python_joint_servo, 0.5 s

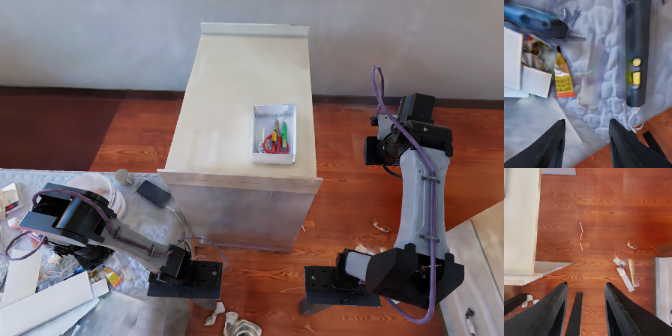R joints -14 70 78 -70 -6 -12, 275 -279 463, 48 -1 -88, -1 -100 1, 32. L joints 80 116 49 -21 2 30, 58 525 129, 4 4 -100, 76 -65 0, 36. Camera -163 28 1071, 53 2 -85, 4 -100 0
right.servo_j([-0.238, 1.223, 1.368, -1.218, -0.099, -0.207])
right.gripper.move(0.032)
left.servo_j([1.392, 2.019, 0.864, -0.368, 0.029, 0.529])
left.gripper.move(0.036)

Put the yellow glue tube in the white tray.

left.servo_j([1.471, 2.299, 1.017, -0.224, 0.051, 0.553])
left.gripper.move(0.037)
